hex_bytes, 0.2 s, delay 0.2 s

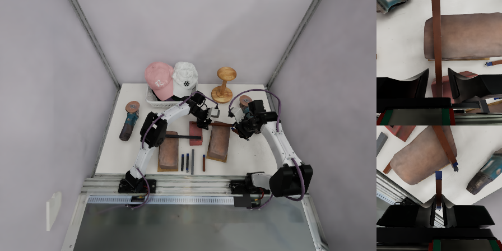R 277 804 419, -28 91 31, 68 -4 73, 14. L 115 892 535, 73 67 -16, -21 0 -98, 50. Camera 964, -1 86 51, 100 1 0

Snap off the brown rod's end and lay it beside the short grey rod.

8237258027BD81C8A5FFF84A80B7D38008008006C2
